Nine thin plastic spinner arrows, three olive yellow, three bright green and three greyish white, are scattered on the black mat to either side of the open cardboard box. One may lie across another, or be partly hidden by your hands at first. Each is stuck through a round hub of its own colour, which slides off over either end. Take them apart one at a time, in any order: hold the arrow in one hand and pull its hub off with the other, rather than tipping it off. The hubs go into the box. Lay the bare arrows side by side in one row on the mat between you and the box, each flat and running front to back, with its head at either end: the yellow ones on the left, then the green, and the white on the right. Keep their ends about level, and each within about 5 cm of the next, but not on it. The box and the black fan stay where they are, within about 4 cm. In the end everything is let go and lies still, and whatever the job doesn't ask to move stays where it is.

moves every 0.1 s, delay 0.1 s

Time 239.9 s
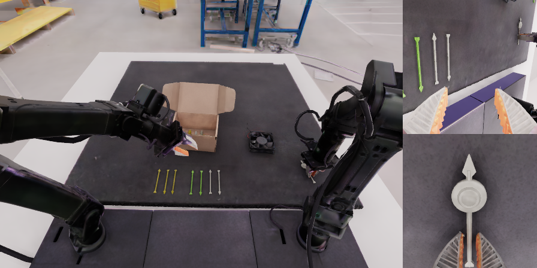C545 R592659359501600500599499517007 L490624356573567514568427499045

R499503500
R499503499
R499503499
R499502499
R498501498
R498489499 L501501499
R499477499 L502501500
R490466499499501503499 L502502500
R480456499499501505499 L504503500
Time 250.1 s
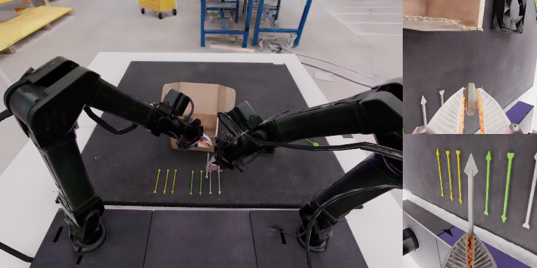C545 R501637348433574503574567495002 L504636376572567518569427496009

R511508498498500486499 L478498523500504525491
R517514498498500480499 L472503522499503530491
R523521497498500475499 L466509520498502533491
R528527495497500472499 L464510520498501534491
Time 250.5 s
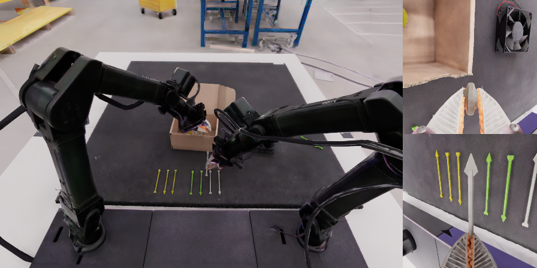C545 R501635349438579503579562496002 L503630387560577519580440492010

R531530494496501470499 L462509518498501534491
R532529494497501469499 L461508519498501535491
R532528494497500469499 L461511519497501535491
R533527494497500469499 L461515518497501535491
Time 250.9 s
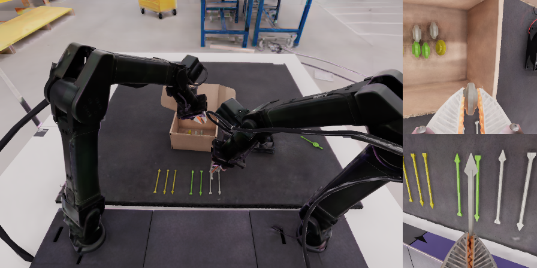C545 R505640348456590502590544495002 L498629396539590521592463490010

R535528494497501469499 L463527513496501533491
R536528494497501468499 L466536510495501532491
R535529494497501470499 L471541503494501526491
R533529495497501473499 L477538500495501520491
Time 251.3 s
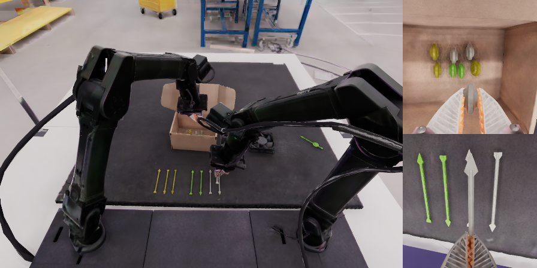C545 R509645348476597501597524496002 L493636404516596521599486491010

R531527495498502476499 L481530497496501514491
R527520495498502481499 L485518497498501510491
R522518496498502485499 L488518496498501508491
R520517496498502487499 L488520495498501508491
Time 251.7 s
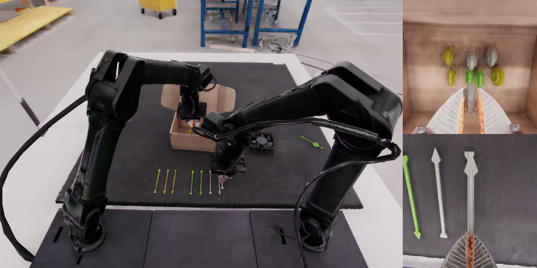C545 R513651347490600501599510497002 L490643405507598519599495491010

R518519496498502488499 L488523495498501507491
R517518496498502489499 L489523496498501507491
R516518496498502491499 L490522497498501506491
R515518497499502491499 L491520498499501506491
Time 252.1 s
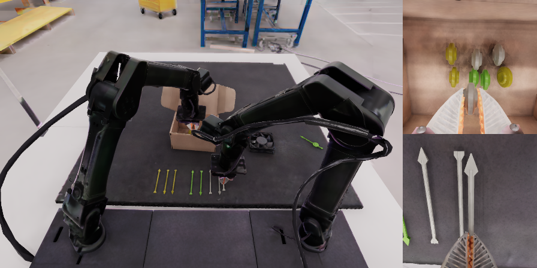C545 R515653347494600500600506497002 L489646404506598518600496491010

R515519497499502491499 L491520498499501506491
R516520496499502491499 L491520497499501506491
R517517495498502491499 L491517497498501506491
R517515494498502491499 L490514497498501506491
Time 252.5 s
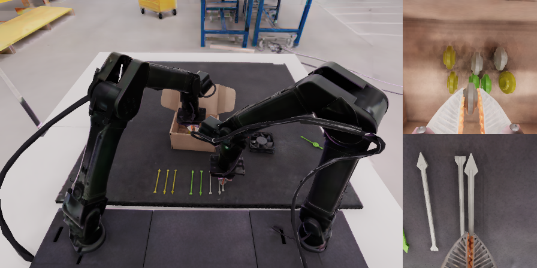C545 R514655348494600501600506497002 L489649404506598518600496491010

R518514493498502491499 L490512497498501506491
R518514493498502491499 L491510497499501506491
R518514493498502491499 L491510497499501506491
R516512494498502492499 L490510497498501506491
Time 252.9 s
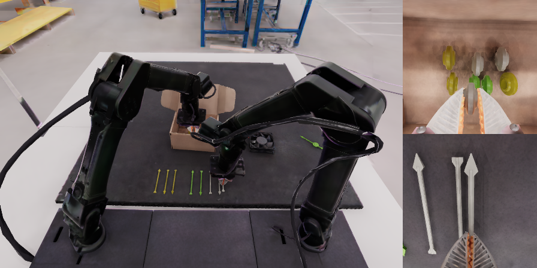C545 R515656348496600501600504496002 L489650404505598518600496491010

R511507496499501495499 L491510496498501505491
R506503497 L493508496498501504491
R504501498 L495504497499501503491
R502500498 L498500498
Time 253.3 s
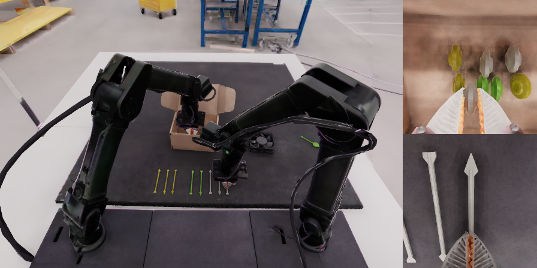C545 R518659347501600500600499495002 L488652404502598518600500490010

hold
hold
hold
R501499499499500500519 L500500499499500500514
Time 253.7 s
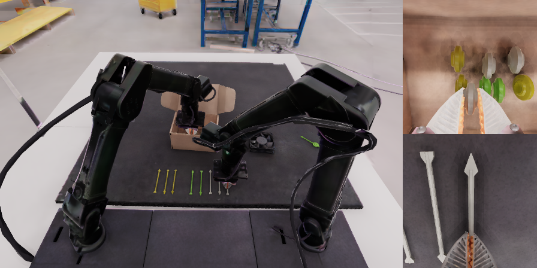C545 R518659347502600500600498495002 L487652404501598518599501490010

R501499499499500500519 L500500499499500500513
R500499499499500500513 L500499499499500500510
hold
R501488499 L500493499
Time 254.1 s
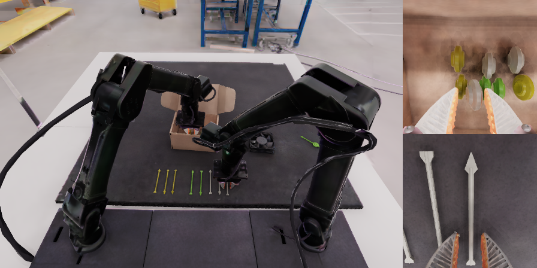C545 R518659347502600500600498495019 L487652404501598518599501490021

R502477500 L500486499
R511471507500497500500 L501474500
R517467516501495502500 L502463503
R526474523502492502500 L503455504
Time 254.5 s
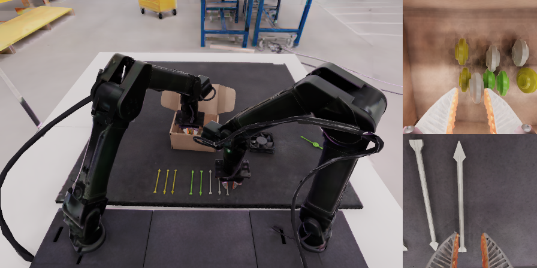C545 R521655346504600498600496496019 L486651403499599516599502490021

R533482525501490502500 L502450502
R534487524501487502500 L501447497502500497500
R535490523501485501500 L501445494502499495500
R535491522501484501500 L502447488503499492500
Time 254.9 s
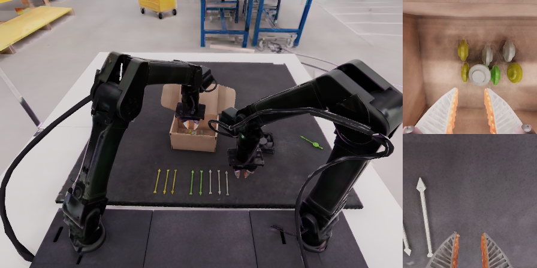C545 R531651353503600498600497499019 L487643403498599514599503490021

R536492521501484501500 L504450484504499488500
R537492522501484501500 L505459479504498485500
R536491523502484501500 L506470474502498483500
R535491524502483502500 L511478476503497481500
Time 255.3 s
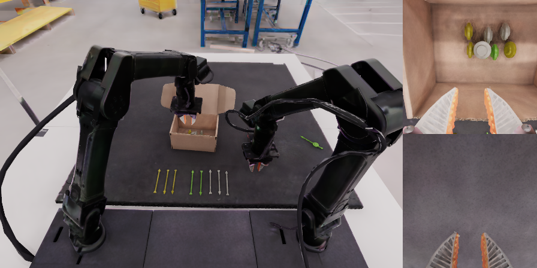C545 R544651359503600497600498508019 L484633397503599515599499490021

R535490526503483502500 L515480479505497479500
R535490529503483501500 L518479482506497478500
R535492529502484501500 L520476483507497477500
R535494528501484501500 L522475484508497476500
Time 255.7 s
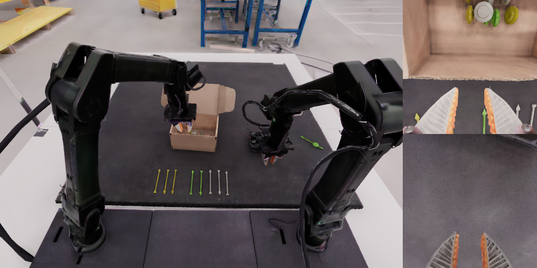C545 R556649365501600498598499518019 L482633387512598513599489493021

R536495526501484500500 L522476483507497476500
R537494526501484500500 L522476483507497476500
R537494526501484500500 L523476483507497476500
R538494526501484500500 L522476482507497476500
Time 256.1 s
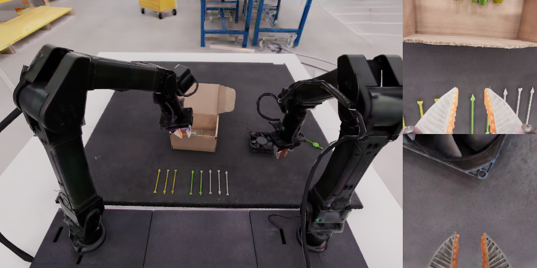C545 R567649373501600498596500527019 L483632379525596515597476496021

R539495525501484500500 L522476482507497475500
R539495525501485500500 L522476483507497475500
R539495525501485500500 L522475483507498475500
R539495525501485500500 L522475483507498475500
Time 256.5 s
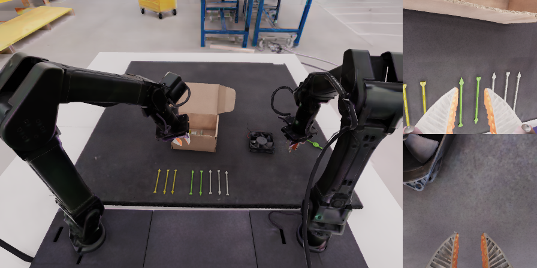C545 R579648380501600499593500537019 L483632371537591518593463499021

R539495524500485500500 L522474483507498475500
R540495523500486500500 L521474482507498475500
R540496522500486500500 L521473482507498475500
R527497514500489500500 L520474490506499479500
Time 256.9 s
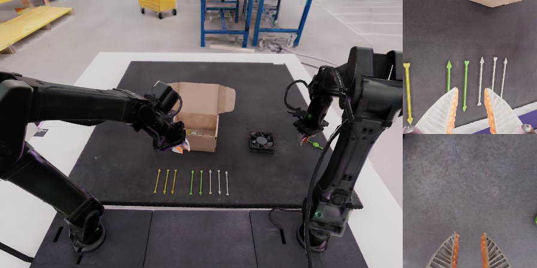C545 R591648388501600500589499546019 L484632362548585521587450501021

R525497512499489501500 L520473492506499480500
R523497511499490501500 L520474493506499481500
R525497515500491501500 L518477489505499481500
R520498509500493501500 L517476494505500483500
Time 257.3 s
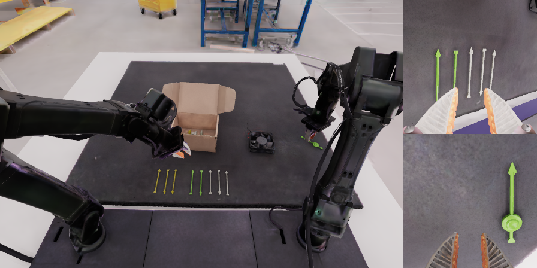C545 R599647392501600500585499553019 L485631357556580524582442502021

R516498507499493501500 L517475497505500484500
R514498507499494501500 L516476497505500485500
R515498508500495501500 L515477495505501485500
R515498507500495500500 L515477495505501485500
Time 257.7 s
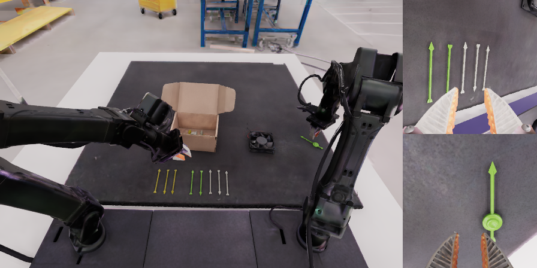C545 R603647394501600500582500557019 L486630355559577525579438503021

R514499505500496501500 L515477497505501486500
R513499506500496501500 L515477497505501486500
R514499506500496501500 L515477497505502486500
R513499506500496501500 L514477496505502486500
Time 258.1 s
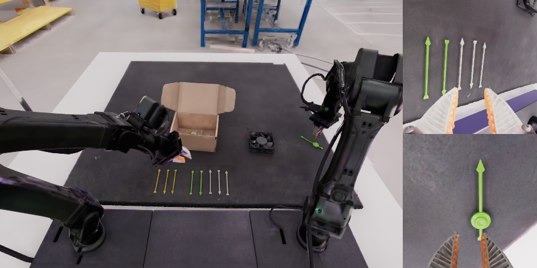C545 R606647396501600499581500559019 L486630353562574526576435504021

R510499505500497501500 L514477498505502487500
R507499503 L514477499505502488500
R506499502 L514478501505502489500
R506499502 L514478501505502489500
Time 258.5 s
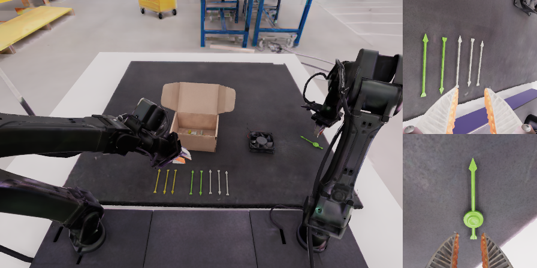C545 R608647397500600499580500560019 L486630352563573526575434504021

R506499503 L514478501505502489500
R506500503 L513479501505502489500
R505500502 L511481502505502491500
R502500501 L508486502504502493500
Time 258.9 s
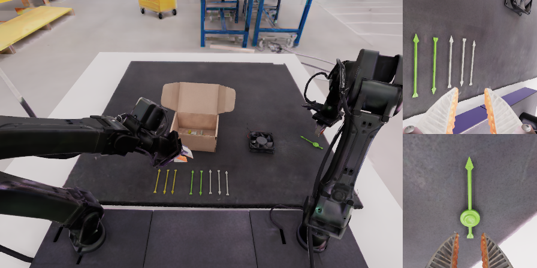C545 R609647397500600499579500561019 L488627352567569528572430502021

L506492501502501496500
L503497500
hold
hold
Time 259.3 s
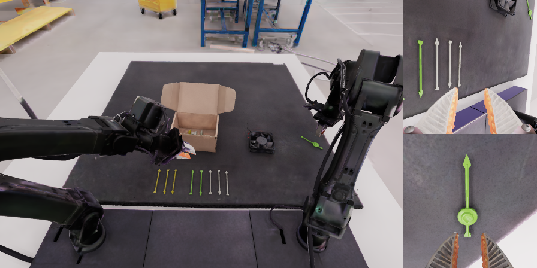C545 R609647397500600499579500561019 L490624353570565528568427500021

hold
R495505504500500500512
R491509509500500500512
R488516513501500500507
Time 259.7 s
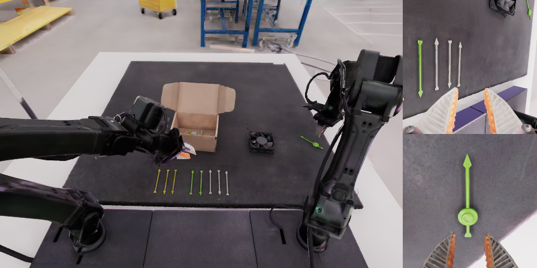C545 R609647397500600498579501561028 L490624353570565528568427500021

R486518516
R485517518
R490511517504502498500
R495511515504502498500
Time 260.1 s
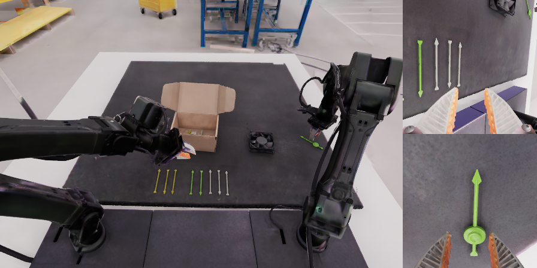C545 R606652398499600495578504563032 L490624353570565528568427500021

R498511513505503498500
R498512512504502498500
R498513511504502498500
R497514508503502499500
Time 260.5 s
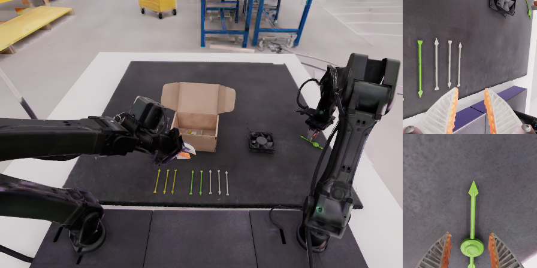C545 R606655400499600496578503563032 L490624353570565528568427500021

R497514508503502499500
R496514507503502499500
R496513505503502499500
R495511504503502499500
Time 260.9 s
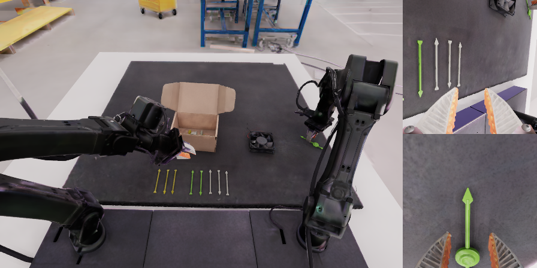C545 R606657401500600497578502562032 L490624353570565528568427500021

R495509504
R495507504
R495506504
R495506504
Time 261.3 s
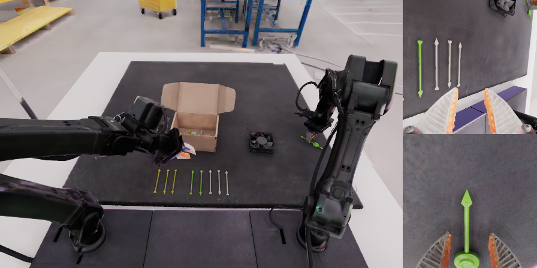C545 R606658401500600498578501562032 L490624353570565528568427500021

R496504504
R497502504
R499501502
hold
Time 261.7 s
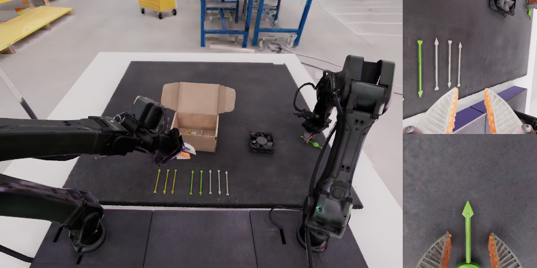C545 R605660402501600499579500561032 L490624353570565528568427500021

hold
hold
R500501500500500500468 L500500500500500500532
R500503500500500500468 L500500500500500500532
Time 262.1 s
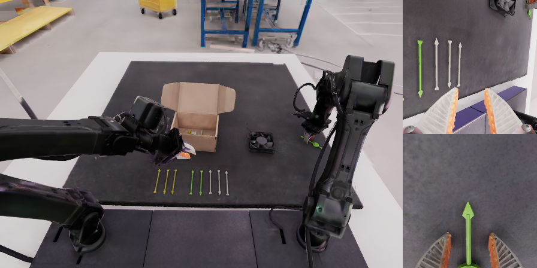C545 R605660402501600500579500561022 L490624353570565528568427500029

R500503499499500500489 L500500500500500500516
R500503499
R500503499
R500503499
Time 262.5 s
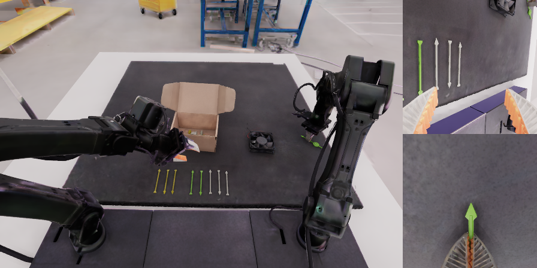C545 R605660402501600500579500561002 L490624353570565528568427500053

R500502499
R500501499
R500489499 L500501501
R500478499 L501501501
R491467496498501502499 L502502501
R483456493497503503499 L502502502
R471458489497505505499 L503503502
R462460487497507506499 L504504502
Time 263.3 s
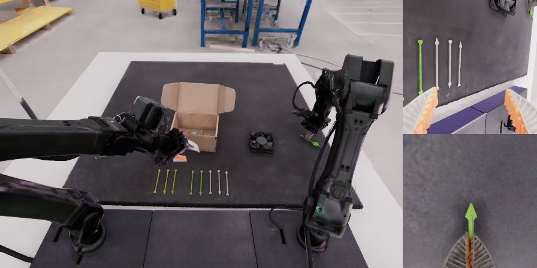C545 R602657401499600496580503560002 L490624352570565528568427500053

R458465485497509508499 L505504503
R455472479495510509499 L506503504
R455477475493511510499 L507502504
R455478476494511510499 L508500505
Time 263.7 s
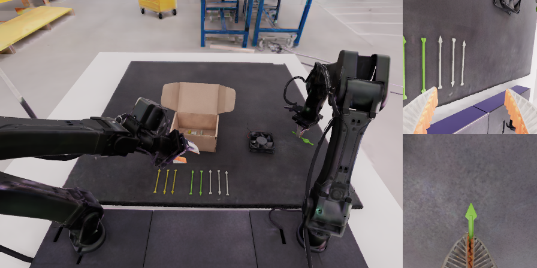C545 R590652399494600494583509554002 L490626352570566527569428501053

R455476478495511510499 L508500505
R455475478495511510499 L508500506
R455475479495511510499 L508500506
R455476478495511511499 L508500506
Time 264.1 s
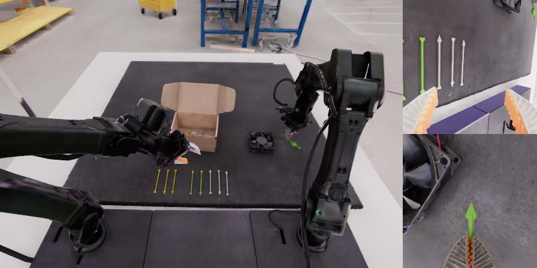C545 R577650394485598490587518546002 L491627352570567527569427501053

R455476478495512511499 L508500505
R455476478496512511499 L508500505
R455475480496512511499 L508500506
R455476481497511511499 L508501506
